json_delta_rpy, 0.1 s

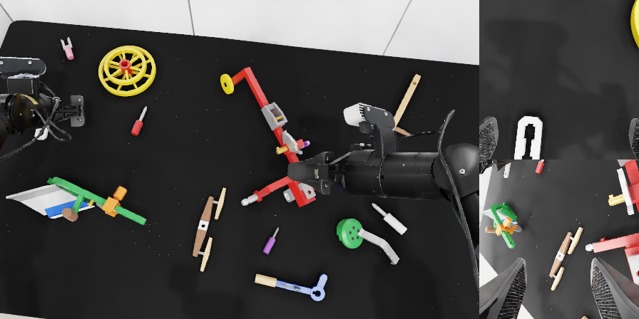R 333 -87 183, 20 75 -64, 28 -67 -69, 48. L 466 382 45, 49 10 -87, 12 -99 -4, 99. Camera 103 -8 800, 36 3 -93, 9 -100 0

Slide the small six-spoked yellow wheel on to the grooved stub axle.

{"right": {"position": {"x": 8.5, "y": 2.2, "z": -0.7}, "rotation": {"roll": -2.0, "pitch": -0.9, "yaw": 0.9}}, "left": {"position": {"x": 6.4, "y": -8.3, "z": 1.1}, "rotation": {"roll": 0.3, "pitch": -1.1, "yaw": 0.6}, "grip": 1.00}}
